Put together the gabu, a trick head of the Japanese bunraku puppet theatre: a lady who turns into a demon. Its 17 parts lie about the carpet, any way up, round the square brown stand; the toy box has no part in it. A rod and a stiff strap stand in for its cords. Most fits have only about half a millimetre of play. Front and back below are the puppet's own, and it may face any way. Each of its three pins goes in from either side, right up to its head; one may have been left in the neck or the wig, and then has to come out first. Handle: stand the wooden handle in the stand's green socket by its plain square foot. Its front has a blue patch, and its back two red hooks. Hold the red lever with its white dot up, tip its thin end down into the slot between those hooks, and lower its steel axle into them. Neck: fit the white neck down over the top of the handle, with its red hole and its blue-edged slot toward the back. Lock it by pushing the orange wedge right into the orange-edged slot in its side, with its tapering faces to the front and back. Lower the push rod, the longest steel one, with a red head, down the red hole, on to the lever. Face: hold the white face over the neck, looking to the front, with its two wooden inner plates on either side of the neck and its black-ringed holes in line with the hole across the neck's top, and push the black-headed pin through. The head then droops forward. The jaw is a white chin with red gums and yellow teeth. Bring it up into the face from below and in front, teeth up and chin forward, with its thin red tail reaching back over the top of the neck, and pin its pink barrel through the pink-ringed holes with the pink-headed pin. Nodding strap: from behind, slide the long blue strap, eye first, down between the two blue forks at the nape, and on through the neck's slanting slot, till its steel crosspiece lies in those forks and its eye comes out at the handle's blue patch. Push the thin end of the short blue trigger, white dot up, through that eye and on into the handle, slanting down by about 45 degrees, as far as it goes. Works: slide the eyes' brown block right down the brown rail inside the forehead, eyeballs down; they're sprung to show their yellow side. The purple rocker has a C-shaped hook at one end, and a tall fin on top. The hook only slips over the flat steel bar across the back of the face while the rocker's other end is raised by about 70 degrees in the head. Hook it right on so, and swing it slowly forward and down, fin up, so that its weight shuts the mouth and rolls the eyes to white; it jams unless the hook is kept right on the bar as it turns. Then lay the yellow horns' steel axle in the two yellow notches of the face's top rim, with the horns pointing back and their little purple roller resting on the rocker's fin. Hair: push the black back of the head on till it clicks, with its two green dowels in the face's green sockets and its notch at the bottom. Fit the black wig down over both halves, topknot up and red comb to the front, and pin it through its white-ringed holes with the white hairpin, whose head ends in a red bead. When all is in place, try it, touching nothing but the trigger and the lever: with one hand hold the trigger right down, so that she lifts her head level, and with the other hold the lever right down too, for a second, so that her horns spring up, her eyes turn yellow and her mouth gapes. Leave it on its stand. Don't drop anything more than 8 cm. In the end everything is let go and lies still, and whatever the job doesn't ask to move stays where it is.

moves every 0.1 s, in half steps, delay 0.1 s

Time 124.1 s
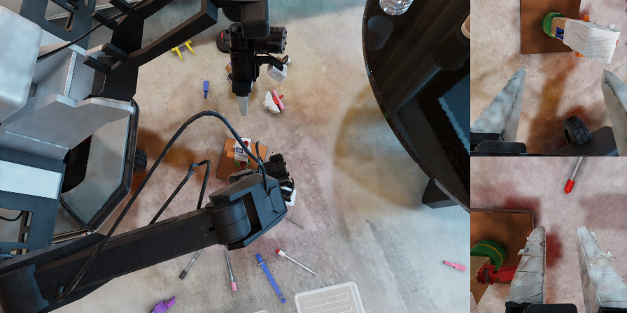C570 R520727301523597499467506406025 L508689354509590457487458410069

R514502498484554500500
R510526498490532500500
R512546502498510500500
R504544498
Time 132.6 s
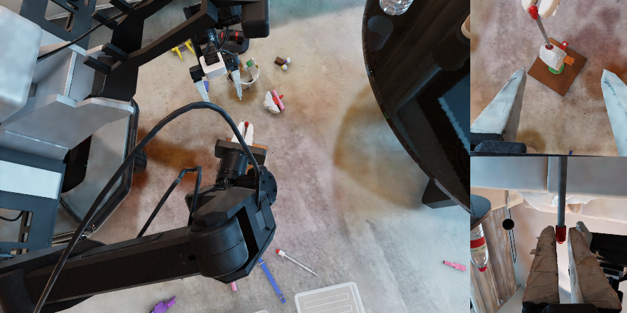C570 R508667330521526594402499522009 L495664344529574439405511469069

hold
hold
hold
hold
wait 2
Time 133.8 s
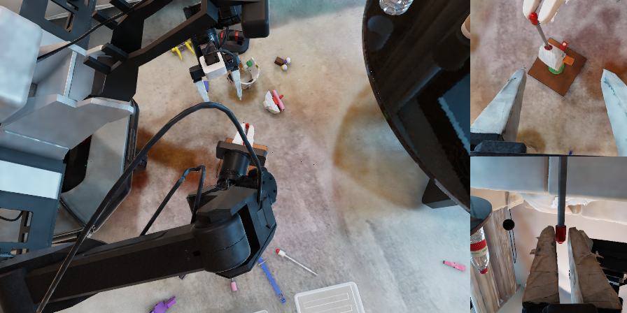C570 R509672331521525595402499522009 L495664344529574439405511469069

R500566498
R498566498
R498564498
R498564498502500500493
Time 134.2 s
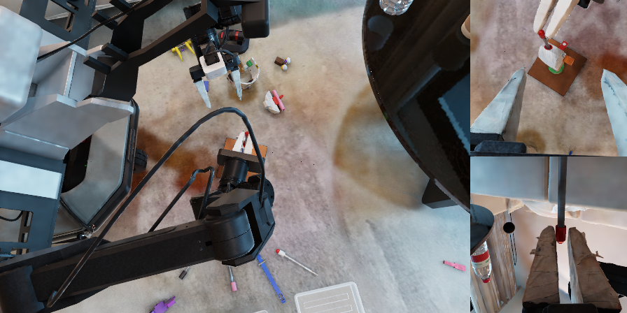C570 R509684331521525594402500522009 L495664344529574439405511469069

R498554498
R498546498
R498532500
R498526500
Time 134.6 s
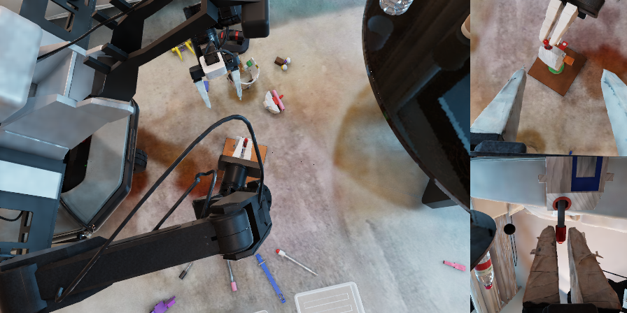C570 R509693331521525595402500522009 L495664344529574439405511469069

R498516498
R498506498
hold
hold
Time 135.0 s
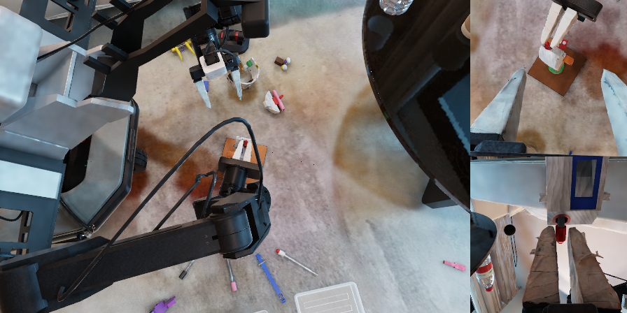C570 R509695331521525595402500522009 L495664344529574439405511469069

hold
R498500500500500500514
R498500500500500500507
hold
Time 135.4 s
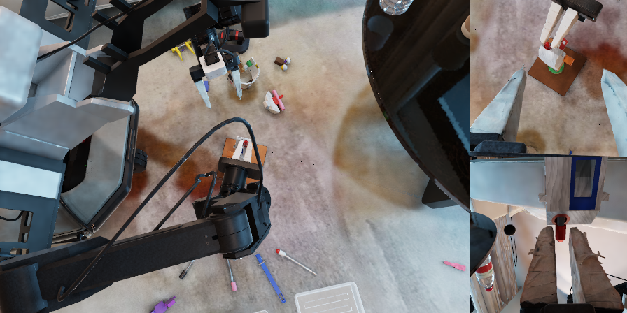C570 R509695331521525595402500522014 L495664344529574439405511469069

hold
hold
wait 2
R498496484
R494492468
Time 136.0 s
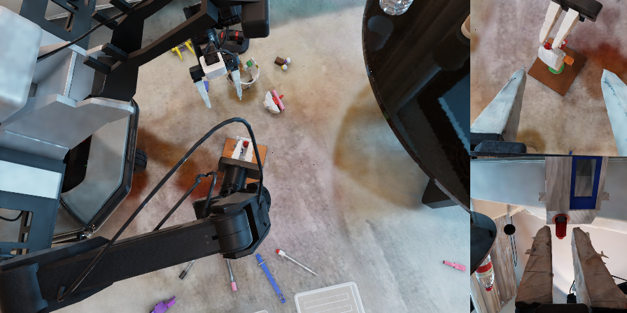C570 R509695330521524595402500522015 L495664344529574439405511469069

R492492456
R495488454
R498490472
R500496488
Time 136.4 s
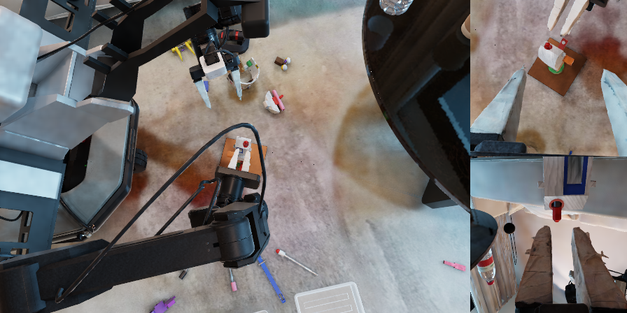C570 R507694323521525595402500522015 L495664344529574439405511469069

hold
hold
hold
L502512510506498504460
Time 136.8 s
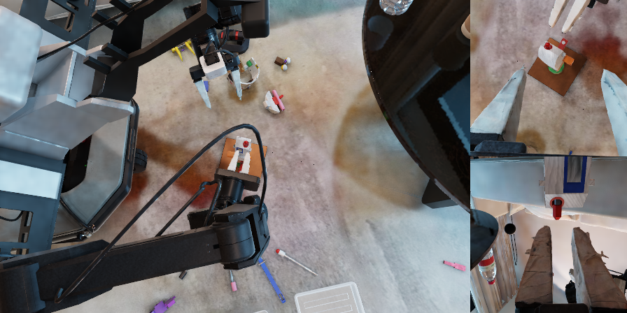C570 R507694323521525595402500522015 L495664344529574439405511469069

L504526522512494510460
L511554546526488520460
L515576566538484528476
L519590588548482533489
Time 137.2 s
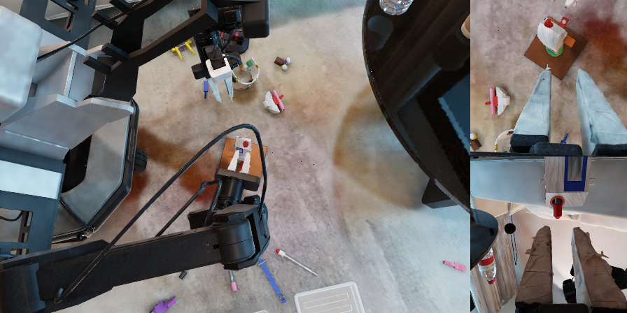C570 R507693323521525595402500522015 L496672352522586454407505465016

L519598600554480539500
L521594610558478539500
L521590614558480537500
L523582620556480533500
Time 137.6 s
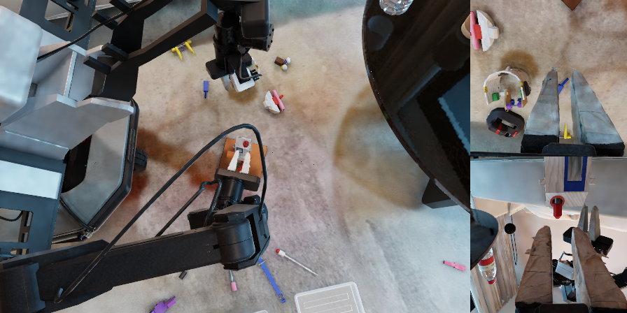C570 R507693323521525595402500522015 L498691373499600494412496452014

L525578622556480531500
L523576612548484525500
L519576598538486520500
L503570566522492512500
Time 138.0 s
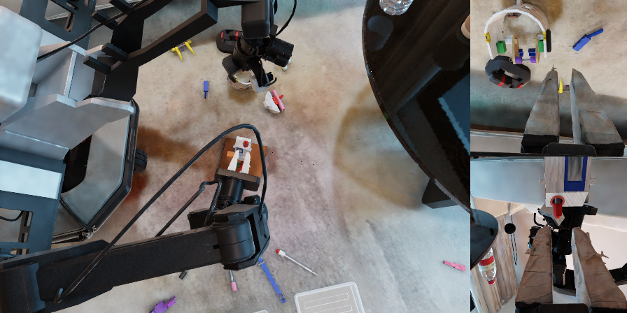C570 R507693323521524595402500522015 L502705395480594526419499441014

L494564536508496504500
L488544518
L492528512
L496516508
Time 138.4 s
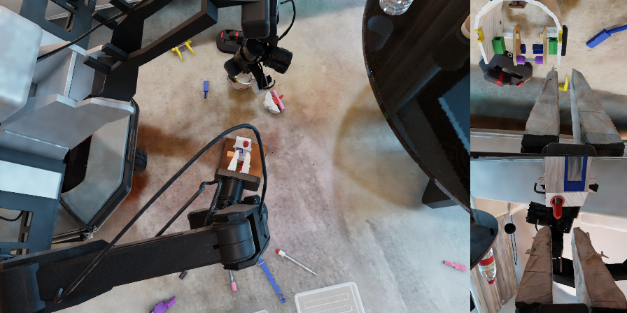C570 R507693323521524595402500522015 L501714400478593529420500440014

L496512506
L496508504
L496504504
L498502502
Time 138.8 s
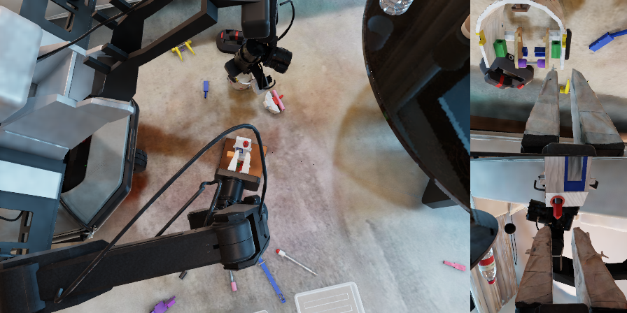C570 R507693323521524595402500522015 L502715400478593529420500440014

L498502504
L498502502
L498502502
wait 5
L496512504
L494526506
L490538512
L488542514
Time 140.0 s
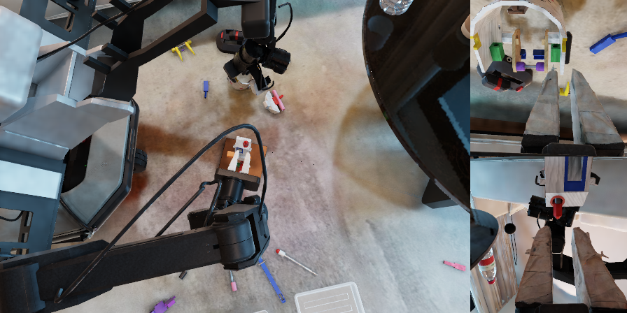C570 R507693323521525595402500522015 L500720401478593529420500440014

L492532512
L496522506
L500512502
L504508502
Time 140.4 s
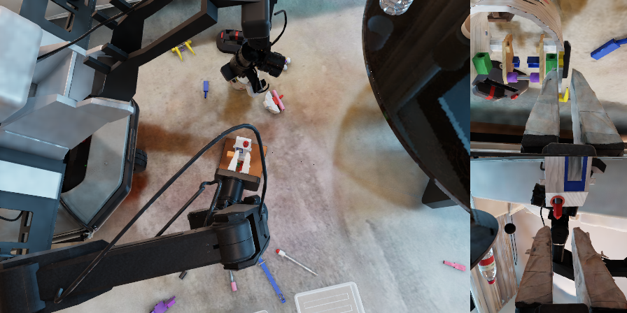C570 R507693323521525595402500522015 L498725403477593529420499440014

L504504502500500498486
L502502500500500498486
hold
L504500498
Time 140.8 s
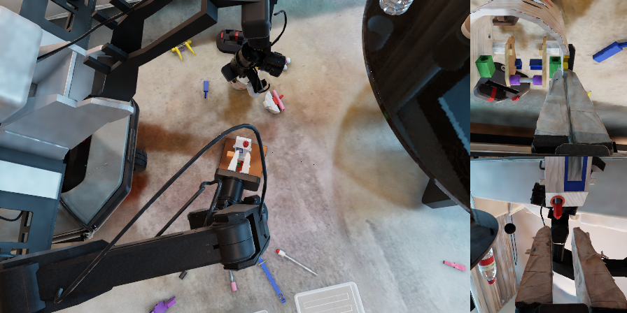C570 R507693323521524595402500522015 L499725403478593529420500439003

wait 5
R492506488492502504512 L502484500
R482514476486504508512 L500470500
R467528450472508516507 L504450478500484498498
R455540430460512522500 L512438456498470494498
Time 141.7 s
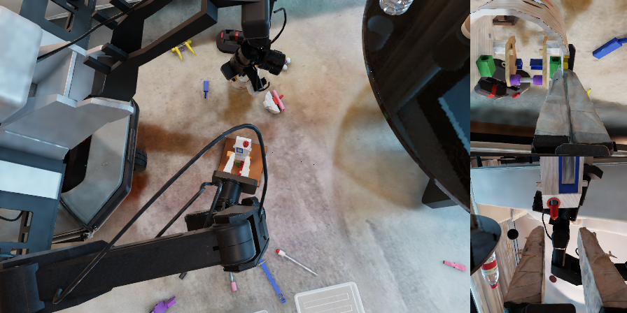C570 R504696318523535591403496525027 L498721403477593529424501435003

R445550409450514527500 L519436430496456490498
R439556397446516527500 L527440416496442486498
R435556391446516527500 L529442408496438486498
R435554391446514527500 L527442408498438486498
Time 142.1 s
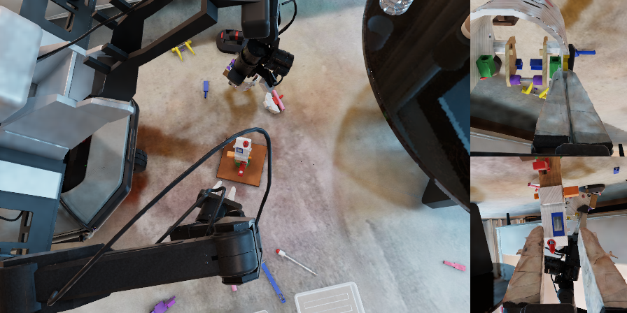C570 R493707298523569569409491539027 L503710387476595518457507410003

R435552389448512527500 L527440412498438486498
R435550387450512525500 L527438414498440488498
R433546385448512525500 L525436418498438490498
R431544385450512525500 L525434416498438490498
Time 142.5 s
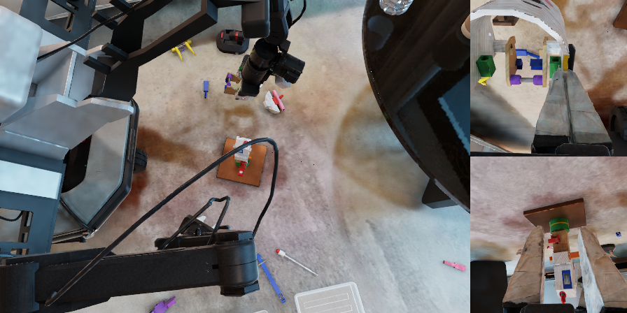C570 R484716278517590541414494550027 L508700372479597509500509400003

R427538387452510525500 L523430420498438490498
R425536385452510525500 L523426422496438490498
R433540403460508522500 L519424426496438492498
R443546419468506518500 L519422428496438492498
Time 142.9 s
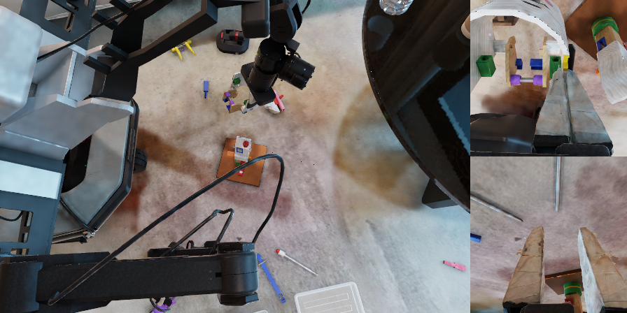C570 R469724253502600505419499558027 L513686355484599498554507416003

R468550456484502510500 L517422430494438494498
R488552484494500504500 L515420432492438494498
R498542498 L513424438492440496498
R498530500 L511428440490444496498
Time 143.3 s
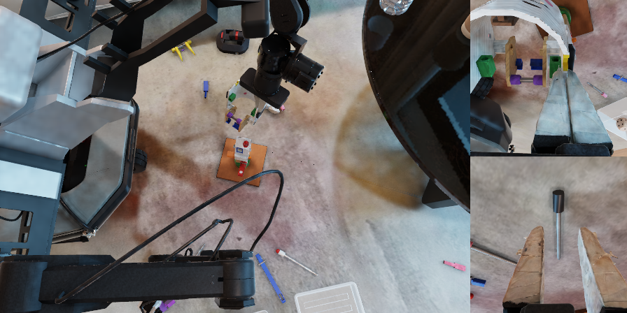C570 R465733247498600498420500560027 L516671342492599489587502452003

R498516498 L509452452492454498498
R498512498 L504474460494464500498
R498508498 L502508480498484500498
R498504498 L492534492
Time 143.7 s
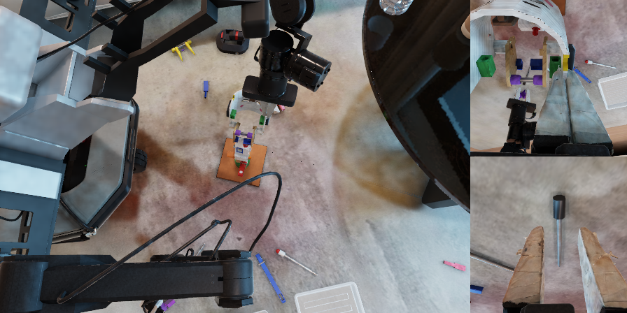C570 R465735247498600498420500560027 L519665334498598483597498477003

R498502498 L494534502
R498502498 L494526506
R498502498 L496516504
L496510504
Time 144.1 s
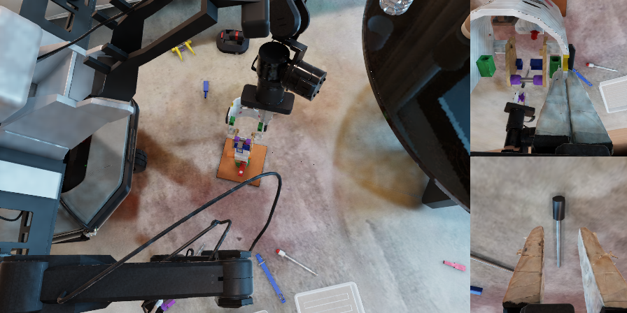C570 R465735247498600497420500560027 L519671334497599483597499477003

L496504504
L496502502
hold
hold
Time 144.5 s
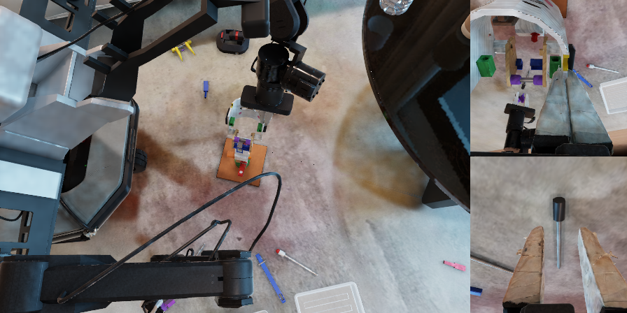C570 R465735247498600497420500560027 L518671334497599483597499477003

L496500502
R498514500
R498528500
R496542498
R498546498
R498536498
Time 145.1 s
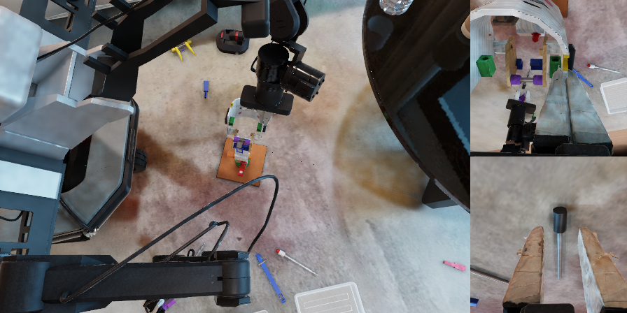C570 R464742247498600497420500560027 L518671334497599483597499477003

R500524500
R500514502
R502508502
R500504502502500500474
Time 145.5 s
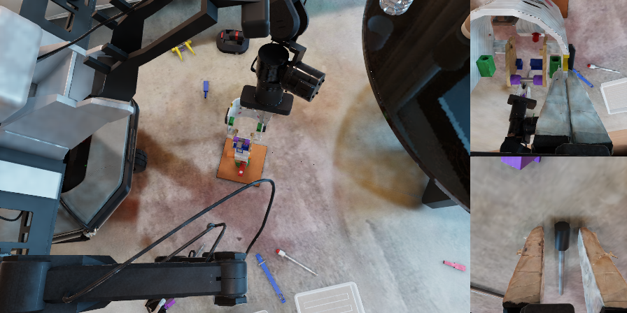C570 R464746246498600496420500560027 L518671334497599483597499477003

R500500502502500500474
R500500502502500500488
R500500502502500500489
R500500502500500500489
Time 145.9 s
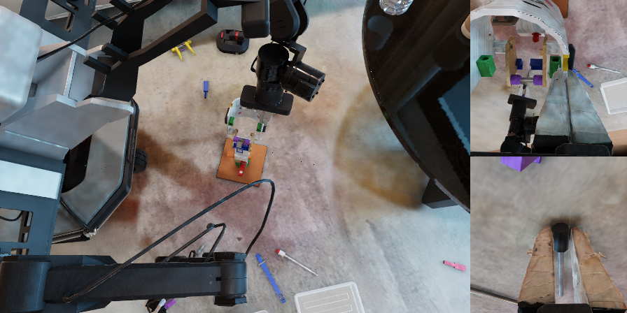C570 R464746246498600497420500560013 L518671334497599483597499477003

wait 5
R500482500
R500466500
R528464526512486494490
R563472551526474484490
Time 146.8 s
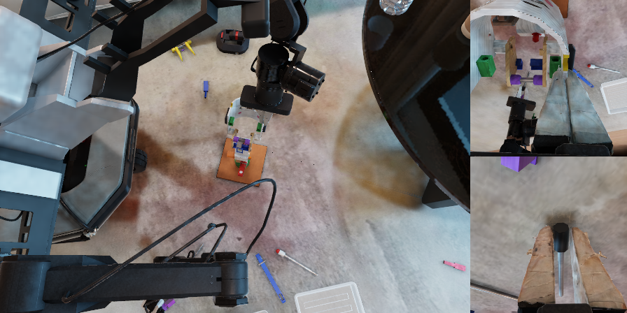C570 R465742248497600499417498556013 L518671334497599483597499477003

R595486577536462474490
R611496587538454468490
R623498591538452462490
R625492589536452460490
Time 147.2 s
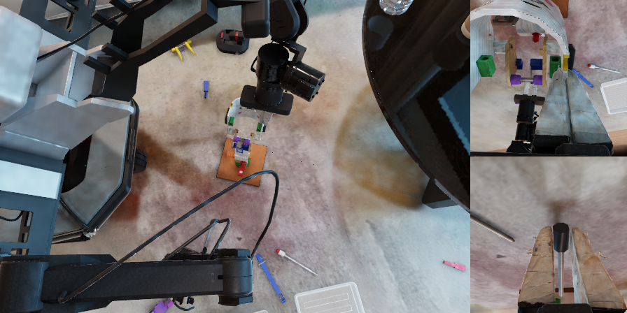C570 R481741262511597523405503532013 L518671334497599483597499477003

R623484587532452456490
R625478587529454454490
R621468589527454452490
R621460589525456450490
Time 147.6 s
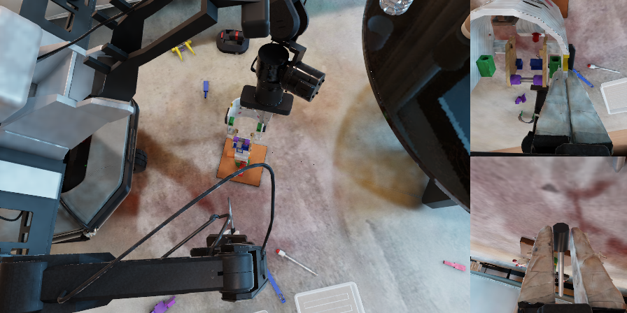C570 R507737281526580553406533497013 L518671334497599483597499477003

R615450589525456448490
R609444589523456448490
R605436587523460446490
R601428589523460444490
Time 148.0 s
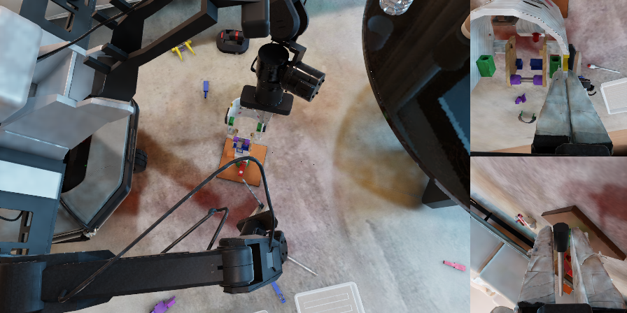C570 R528726298531559575429566478013 L518671334497599483597499477003

R591420587523462442490
R581416585525462442490
R565418577523466446490
R555420569521472450490
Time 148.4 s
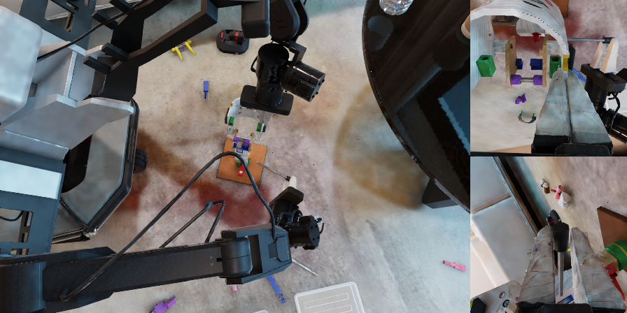C570 R544710314527533590469592476013 L518671334497599483597499477003

R535434554518478460490
R520450540514484470490
R510470526510490482490
R504482518506494490490
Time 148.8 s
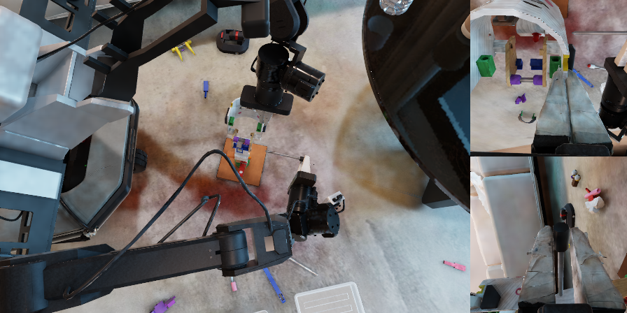C570 R549700322522518596493598483013 L518671334497599483597499477003

R500490512504496494490
R500492508
R500494506
R500494506
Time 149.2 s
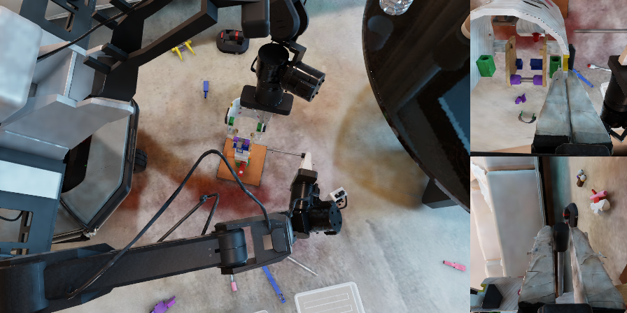C570 R549699323521517596495599484013 L518671334497599483597499477003

R500496506
R500496504
R498496504
R498496504
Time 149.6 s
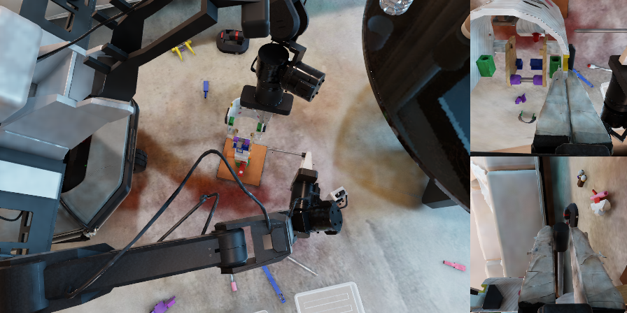C570 R549699324521517596495599484013 L518671334497599483597499477003

R498496504
hold
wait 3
L500506502
L500510502
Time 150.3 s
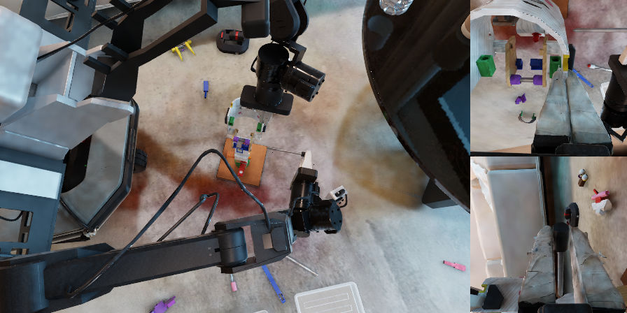C570 R549699324521516596496599484013 L518672334497599483597499476003

L500510502
L502508500
L500506500
hold
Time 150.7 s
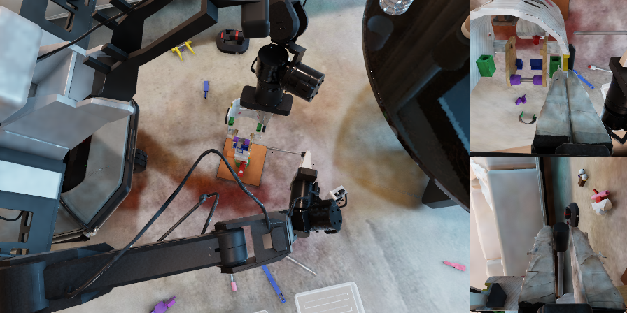C570 R549699324521516596496599484013 L518673334497599484597499476003

hold
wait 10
L500502500500498502498
hold
hold
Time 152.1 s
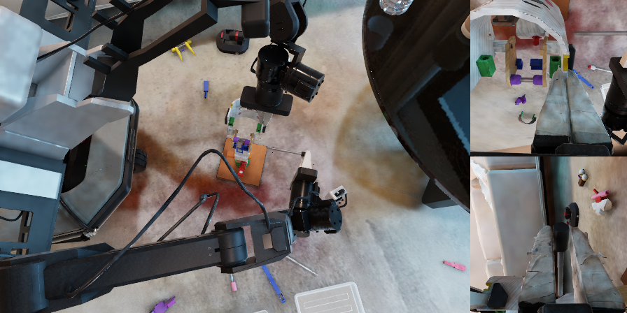C570 R549699324521516596496599484013 L518673334496599483597500476003

hold
hold
hold
hold
hold
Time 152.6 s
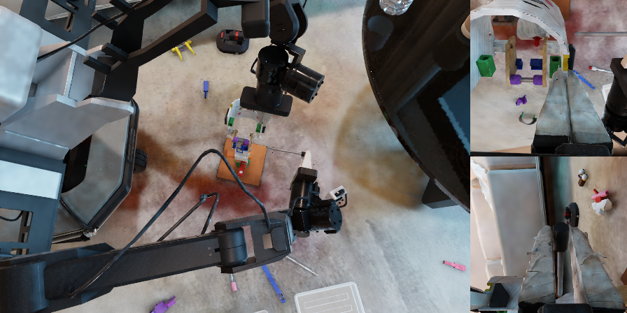C570 R549699324521516596496599484013 L518673334496599484597500477003

hold
hold
L500498500
L500498498
L502500498
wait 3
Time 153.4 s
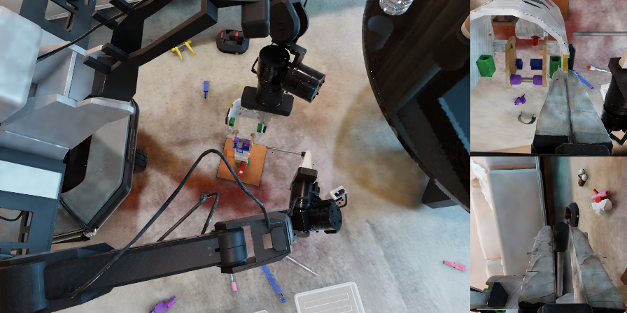C570 R549699324521516596496599484013 L518673334496599483597500477003

hold
L500502500
L500506500
L500508500
L500508500
L500510500
L498514500
L500518502
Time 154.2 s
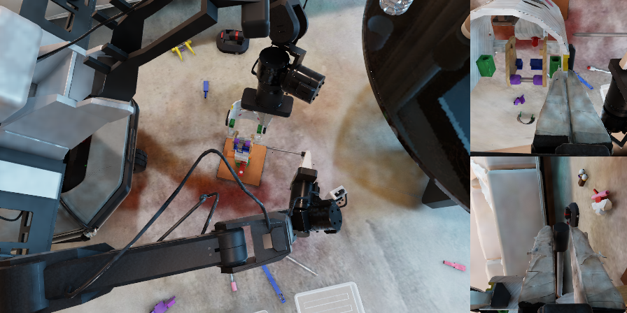C570 R549699324521516596496599484013 L519675334496598483597500478003

L500520502
L500514502
L498508502
hold
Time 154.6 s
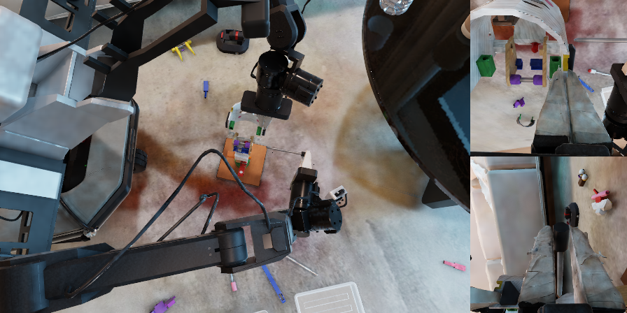C570 R549699324521516596496599484013 L518678334496599483597500477003

hold
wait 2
L500508500
L500518502
L500522502
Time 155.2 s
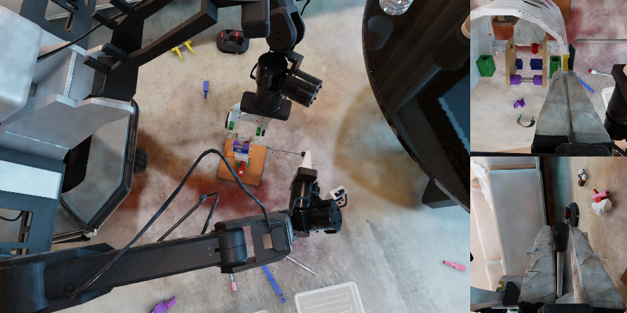C570 R549699324521516596496599484013 L519679334497598483597500477003

L498522502
L498514502
L500506502
hold
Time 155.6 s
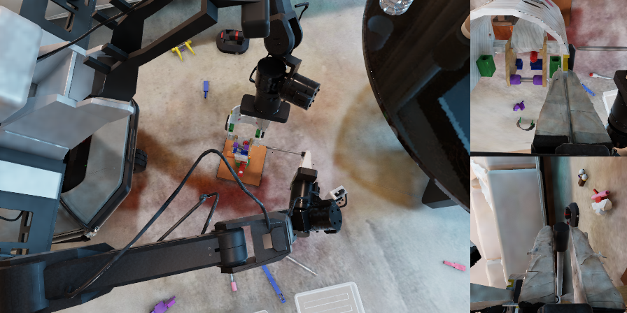C570 R549699324521516596496599484013 L518682334496599484597500477003

hold
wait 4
R496500500500502502490
R492502502500504504490
R492500504500504504490
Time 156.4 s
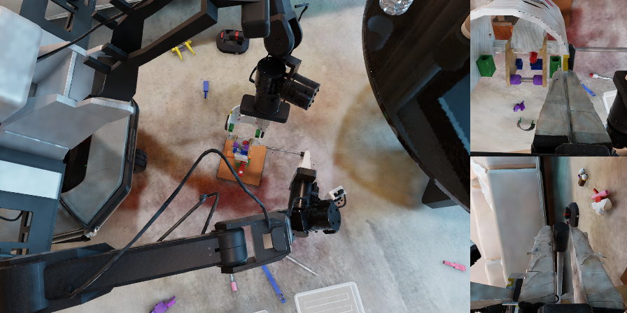C570 R548699324521516596495599485013 L518682334496599484597500477003

R496496504
R500494502500504502490
R502496500
hold
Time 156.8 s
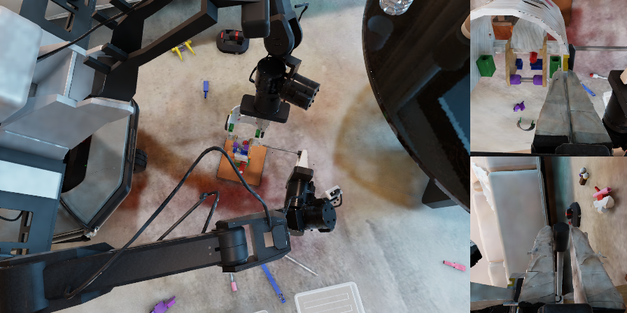C570 R547699325522516596493599485013 L518682334496599484597500477003

hold
hold
R504498500
hold
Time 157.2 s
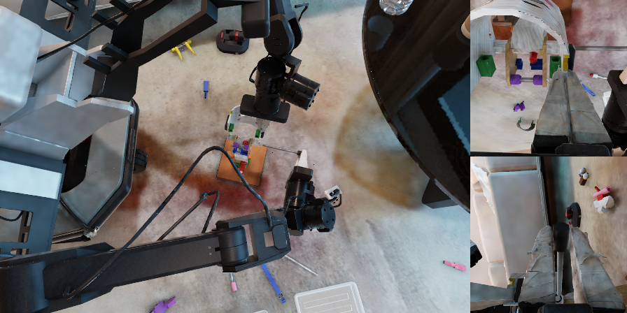C570 R547699325523516596493599485013 L518682334496599484597500477003

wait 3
R494500502
R488498502
R488500502
R490500502
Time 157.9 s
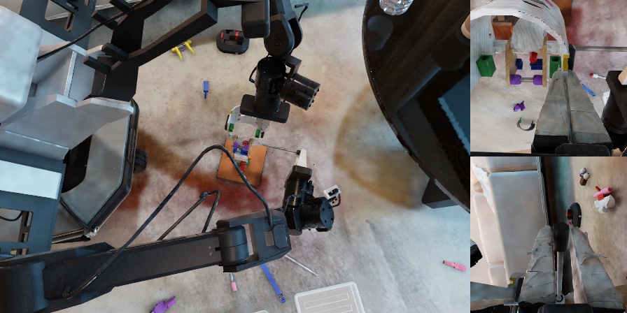C570 R545698325523516596493599485013 L518682334496599484597500477003

R494502500
hold
hold
hold
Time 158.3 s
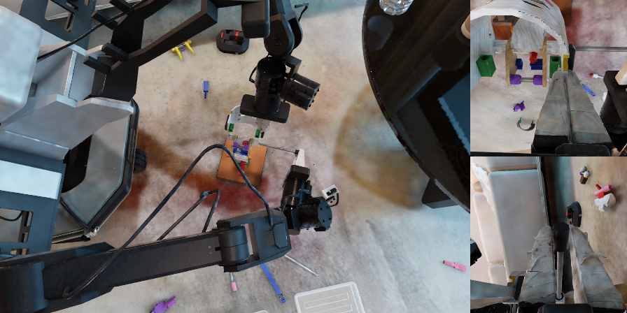C570 R545698325523516596493599485013 L518682334496599484597500477003

R496500502
R492500502
R488500504500500498490
R486500504
R482500504
